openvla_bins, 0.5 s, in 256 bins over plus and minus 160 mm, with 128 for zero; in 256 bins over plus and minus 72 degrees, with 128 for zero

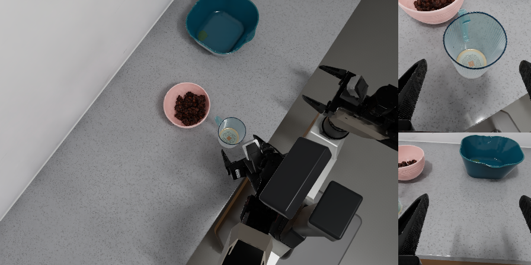R 322 -138 918, -84 -48 25, 53 -83 16, 100. L 116 38 938, -35 -63 70, 91 -41 8, 99. Camera 1071, 0 -19 -98

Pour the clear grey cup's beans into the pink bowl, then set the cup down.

128 128 128 128 128 128 255 128 128 128 128 128 128 254
